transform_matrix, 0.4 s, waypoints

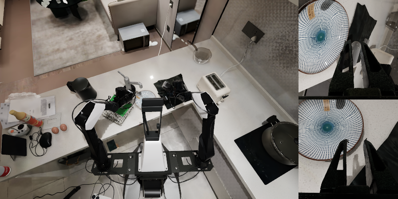R 439 -72 120, 40 74 -54, 86 -50 -5, 20. L 421 121 141, 67 -46 -58, 47 -35 81, 10. Camera -96 26 1042, 46 -1 -89, -2 -100 0
right matrix: 0.306 0.862 0.404 0.439 0.444 -0.504 0.741 -0.072 0.842 -0.047 -0.537 0.120; gripper: 0.020
left matrix: 0.575 0.468 0.672 0.421 0.818 -0.347 -0.459 0.121 0.019 0.813 -0.582 0.141; gripper: 0.010

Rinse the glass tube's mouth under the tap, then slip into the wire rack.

right matrix: 0.468 0.726 0.504 0.458 0.431 -0.686 0.587 -0.132 0.771 -0.058 -0.634 0.120; gripper: 0.023
left matrix: 0.167 0.717 0.677 0.423 0.854 0.238 -0.463 0.121 -0.493 0.655 -0.572 0.145; gripper: 0.000
